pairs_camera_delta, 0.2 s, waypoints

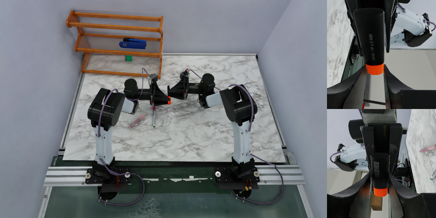R 33 -80 955, -100 -4 -2, -4 52 85, 26. L 22 -42 931, 100 0 -1, -1 -53 -85, 24. Camera 941, 1 -49 -87

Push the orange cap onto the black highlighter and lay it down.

R: position x=-2 y=+28 z=-18 rotation rx=+1.3 ry=-2.0 rz=-8.2 grip=-26 | L: position x=-6 y=-31 z=+1 rotation rx=+3.3 ry=-4.3 rz=-7.5 grip=-24
